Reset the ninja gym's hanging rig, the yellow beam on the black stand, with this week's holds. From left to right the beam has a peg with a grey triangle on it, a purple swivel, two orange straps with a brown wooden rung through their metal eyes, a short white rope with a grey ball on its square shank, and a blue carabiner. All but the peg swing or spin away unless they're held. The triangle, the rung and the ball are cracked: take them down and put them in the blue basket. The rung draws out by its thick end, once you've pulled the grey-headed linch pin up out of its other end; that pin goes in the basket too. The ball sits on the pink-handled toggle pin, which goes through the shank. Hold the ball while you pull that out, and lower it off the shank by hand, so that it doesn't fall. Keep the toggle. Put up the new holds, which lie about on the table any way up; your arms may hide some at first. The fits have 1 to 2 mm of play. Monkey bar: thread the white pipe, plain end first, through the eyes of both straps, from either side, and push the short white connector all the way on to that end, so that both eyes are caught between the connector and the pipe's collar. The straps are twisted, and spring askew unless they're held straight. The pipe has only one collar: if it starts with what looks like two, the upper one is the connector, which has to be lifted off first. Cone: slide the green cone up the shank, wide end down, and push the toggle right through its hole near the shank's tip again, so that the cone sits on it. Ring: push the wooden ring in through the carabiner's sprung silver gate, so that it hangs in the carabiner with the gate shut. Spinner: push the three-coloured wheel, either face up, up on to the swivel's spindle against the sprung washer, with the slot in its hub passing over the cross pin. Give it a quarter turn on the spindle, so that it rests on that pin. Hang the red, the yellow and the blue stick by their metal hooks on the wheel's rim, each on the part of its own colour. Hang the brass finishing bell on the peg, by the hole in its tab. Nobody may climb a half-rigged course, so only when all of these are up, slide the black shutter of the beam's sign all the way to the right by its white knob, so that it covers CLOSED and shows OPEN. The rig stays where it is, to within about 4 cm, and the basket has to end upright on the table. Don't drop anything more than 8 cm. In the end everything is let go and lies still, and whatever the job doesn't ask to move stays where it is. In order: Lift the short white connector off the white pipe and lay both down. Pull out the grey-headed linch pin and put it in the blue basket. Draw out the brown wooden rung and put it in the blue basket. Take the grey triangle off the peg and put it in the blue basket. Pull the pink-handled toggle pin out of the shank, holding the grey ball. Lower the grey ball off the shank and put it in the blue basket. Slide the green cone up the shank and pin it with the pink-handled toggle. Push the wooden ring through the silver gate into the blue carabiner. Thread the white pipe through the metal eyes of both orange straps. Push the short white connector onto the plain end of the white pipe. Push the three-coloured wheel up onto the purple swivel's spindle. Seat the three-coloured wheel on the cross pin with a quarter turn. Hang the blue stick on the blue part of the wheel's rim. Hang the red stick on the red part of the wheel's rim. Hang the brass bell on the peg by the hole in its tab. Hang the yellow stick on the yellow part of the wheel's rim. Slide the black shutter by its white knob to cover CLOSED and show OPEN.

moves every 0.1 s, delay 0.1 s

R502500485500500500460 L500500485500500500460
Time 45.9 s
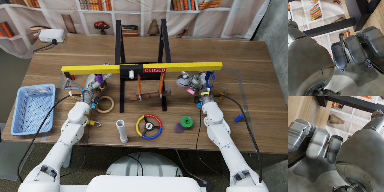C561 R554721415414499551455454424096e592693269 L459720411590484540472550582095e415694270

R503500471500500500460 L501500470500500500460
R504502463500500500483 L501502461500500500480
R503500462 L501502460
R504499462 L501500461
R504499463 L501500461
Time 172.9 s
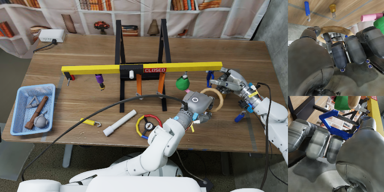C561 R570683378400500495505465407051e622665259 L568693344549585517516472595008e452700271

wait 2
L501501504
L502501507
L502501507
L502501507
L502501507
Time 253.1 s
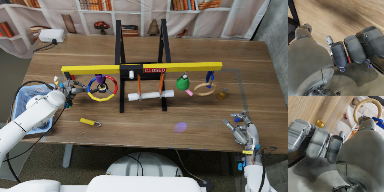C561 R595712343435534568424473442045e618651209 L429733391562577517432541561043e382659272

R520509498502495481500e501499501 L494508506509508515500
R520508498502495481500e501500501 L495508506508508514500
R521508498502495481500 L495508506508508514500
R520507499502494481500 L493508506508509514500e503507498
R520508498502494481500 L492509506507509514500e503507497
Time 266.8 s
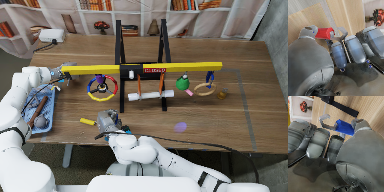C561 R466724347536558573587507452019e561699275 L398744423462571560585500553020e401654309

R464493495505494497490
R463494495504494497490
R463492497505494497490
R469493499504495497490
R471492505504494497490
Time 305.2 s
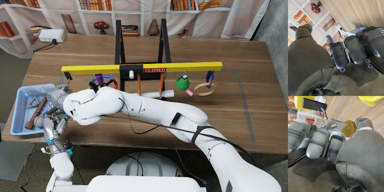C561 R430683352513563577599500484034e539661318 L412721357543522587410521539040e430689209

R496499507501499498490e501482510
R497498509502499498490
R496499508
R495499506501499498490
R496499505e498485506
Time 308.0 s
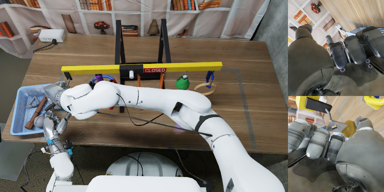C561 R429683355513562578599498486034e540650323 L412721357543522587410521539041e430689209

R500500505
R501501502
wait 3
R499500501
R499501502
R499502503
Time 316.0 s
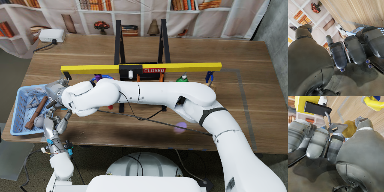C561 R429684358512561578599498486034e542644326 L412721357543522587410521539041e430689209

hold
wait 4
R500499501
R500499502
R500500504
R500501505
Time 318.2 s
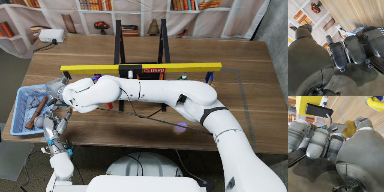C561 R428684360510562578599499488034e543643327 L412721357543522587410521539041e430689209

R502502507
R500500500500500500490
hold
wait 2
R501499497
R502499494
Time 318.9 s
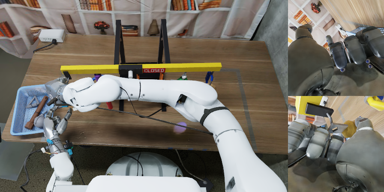C561 R428684360510562578599499489034e543643327 L412721357543522587410521539041e430689209

R501499494
R501499494
R502498493
R502498492
R500499497
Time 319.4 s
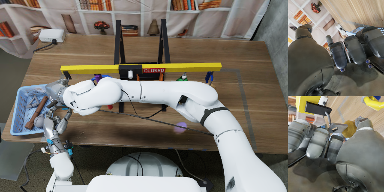C561 R429683357510562578599499488034e543644327 L412721357543522587410521539041e430689209

R499501503
R499501503
hold
hold
hold
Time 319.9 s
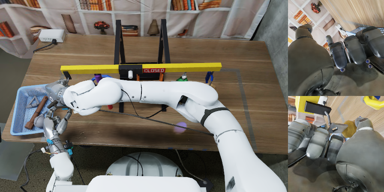C561 R429683357510562578599499488034e543644327 L412721357543522587410521539041e430689209

R498500503
R495500504
R496500503
R498500503
R499500505
R499500503
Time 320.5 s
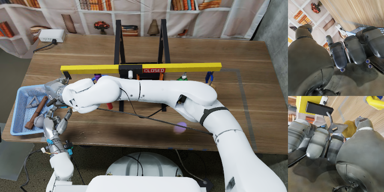C561 R428683359510562578599499488034e543643327 L412721357543522587410521539041e430689209

hold
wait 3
R499500500
R499500502
R500500503
R500500503
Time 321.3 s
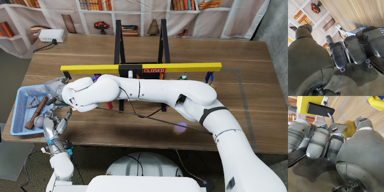C561 R427683360510562578599499489034e542643327 L412721357543522587410521539041e430689209

R500500503
R500500500
R500500500
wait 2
R500501499
R499502499
R499502501
R499502502
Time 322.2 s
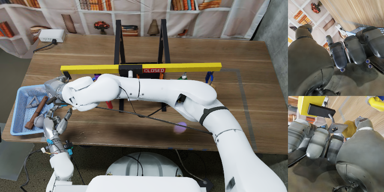C561 R427683361510562578599499489034e542642327 L412721357543522587410521539041e430689209

R500500500
R500500500
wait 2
R501501501
R501501502
R501502503
R501502504
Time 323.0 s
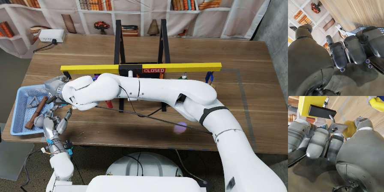C561 R427683361509562578599499489034e542642327 L412721357543522587410521539041e430689209

R501502505
R501502505
R501502504
R501501503
R501501502
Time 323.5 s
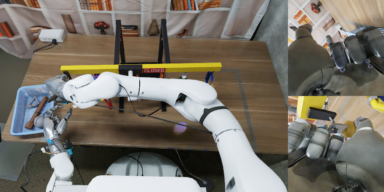C561 R427684363509562578599499489034e542642327 L412721357543522587410521539041e430689209

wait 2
R500501503
R500501504
R501502504
R500500500
hold
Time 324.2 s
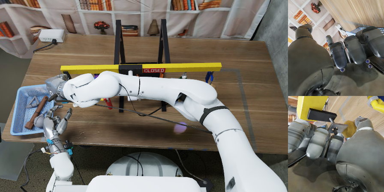C561 R427684363509562578599499489034e542642327 L412721357543522587410521539041e430689209

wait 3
R500500500500500500529
R500500500500500500529
R500500500500500500519
hold
hold
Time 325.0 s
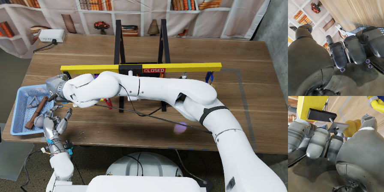C561 R427684363509562578599499489056e542642327 L412721357543522587410521539041e430689209

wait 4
R499491489
R497482477
R494475470
R494474470
R502477476500499503500
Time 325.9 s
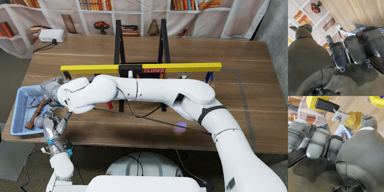C561 R426677354511562578599498488056e543641327 L412721357543522587410521539041e430689209

R509479480500498505500
R523486492500498508500e536504508
R531490498500497510500e551509507
R532494502501497509500
R529494499501496510500
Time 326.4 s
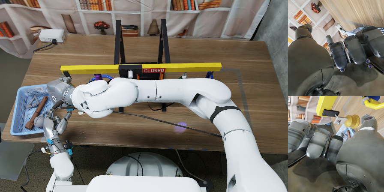C561 R438670351500562578599511491056e558644328 L412721357543522587410521539041e430689209

R532494501501497510500
R533494502500497510500
R532493501500497510500
R534493503501497510500
R532494503501497510500
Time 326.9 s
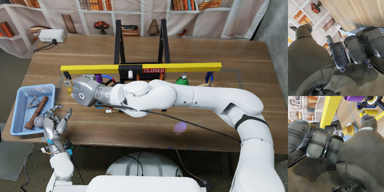C561 R454667353485560579596528496056e583651321 L412721357543522587410521539041e430689209

R533494503501497510500
R534494503500497510500
R534494505500498510500
R533493505501498510500
R535494505501498510500
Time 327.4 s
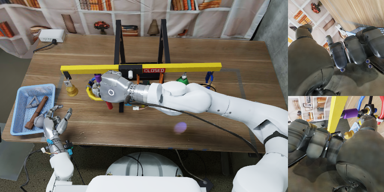C561 R471665356471555578589545501056e607652306 L412721357543522587410521539041e430689209

R533495505501498510500
R534495505501498510500
R534496505500498509500
R531497506500499508500
R520498505500500505500
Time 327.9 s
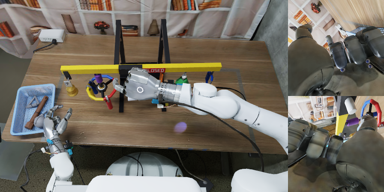C561 R488662358459548578580560505056e621648289 L412721357543522587410521539041e430689209

R512503510500500504500
R507505513500499504500e498511496
R506507513e497512498
R501505509
R498504508
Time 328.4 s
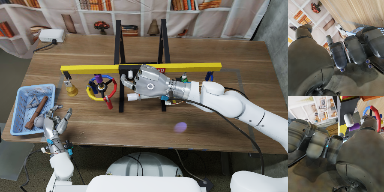C561 R491663363456546577577564506056e622649286 L412721357543522587410521539041e430689209

R497505507
R497505506
R496504506
R496504505
R497505505
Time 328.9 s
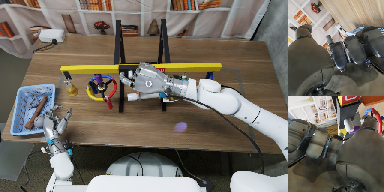C561 R489665366456546577577564506056e620652288 L412721357543522587410521539041e430689209

R499504504
R500502502
Re499505499
Re499505498
hold
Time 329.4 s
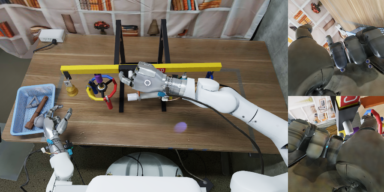C561 R489666367456546577577564506057e619653289 L412721357543522587410521539041e430689209

hold
hold
hold
R500501499500500500460
R500501499500500500460
R500500500500500500467
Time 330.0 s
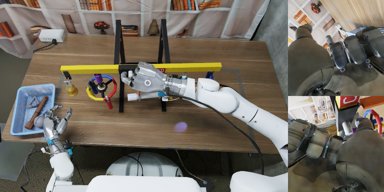C561 R489666367456546577577564506015e619653288 L412721357543522587410521539041e430689209

R499500500500500500485
R499500499500500500488
R500500499500500500488
R500500500500500500488
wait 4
R511500500
R523500501
R528500501
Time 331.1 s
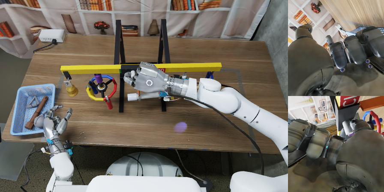C561 R493666367456546578577563506015e621651286 L412721357543522587410521539041e430689209

R528500501
R526500501
R521500501
R517500501e504498489
R510500501e501504493
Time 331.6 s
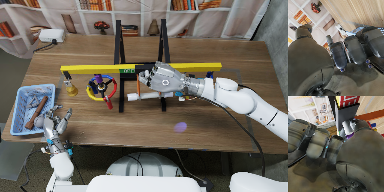C561 R505666368457546578577563506015e626644279 L412721357543522587410521539041e430689209

R508500501
R509500501
R510500500
R508500500
R508500501e500503495
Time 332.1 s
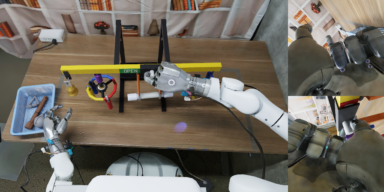C561 R509666368457546578577563506015e627644276 L412721357543522587410521539041e430689209

R508500501e500505495
R508499501
R504500500
R503500500
R502500501
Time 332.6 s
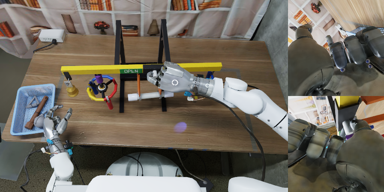C561 R511666368456546578577564506015e627644275 L412721357543522587410521539041e430689209

R502500501
R502500501
R502500501
hold
R502500501
R502500501
R502500501
R502500501500500500528
R502500501500500500528
R502500501500500500520
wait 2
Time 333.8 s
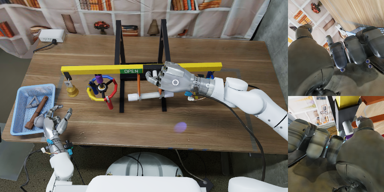C561 R511666368456546577577564506037e628643273 L412721357543522587410521539041e430689209

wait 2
R505495491
R510489482
R510487479
R507489481
R507490484
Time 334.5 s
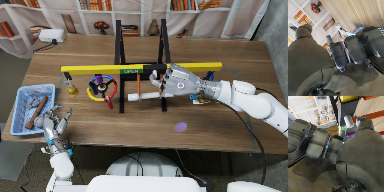C561 R515663361456546577577564506037e629638267 L412721357543522587410521539041e430689209

R506492492e500513486
R504493494e499523489
R504494495
R504493494
R503495494e496525492
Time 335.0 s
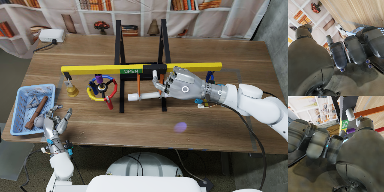C561 R518659357456546577577564506037e629645261 L412721357543522587410521539041e430689209

R503496494e495529493
R502494494
R503493495
R502496496e497513497
R500498498e497511499
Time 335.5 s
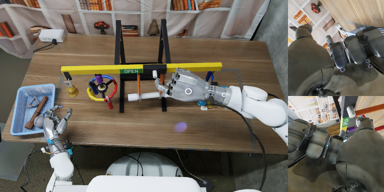C561 R520658354456546577577564506037e628652258 L412721357543522587410521539041e430689209

R499498500
hold
hold
hold
hold
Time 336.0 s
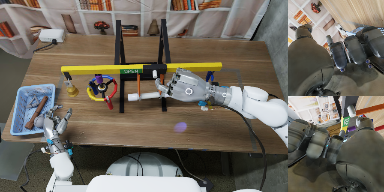C561 R519658354456546577577564506037e627654258 L412721357543522587410521539041e430689209

hold
hold
hold
hold
hold
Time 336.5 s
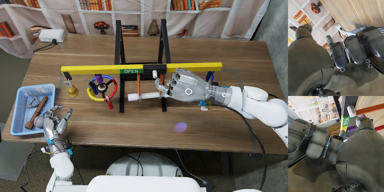C561 R519658354456546577577564506037e627654258 L412721357543522587410521539041e430689209

hold
hold
hold
hold
hold
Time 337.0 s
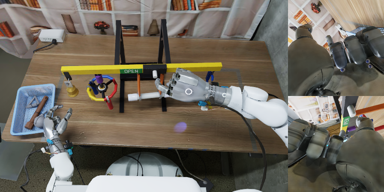C561 R519658354456546577577564506037e627654258 L412721357543522587410521539041e430689209

done
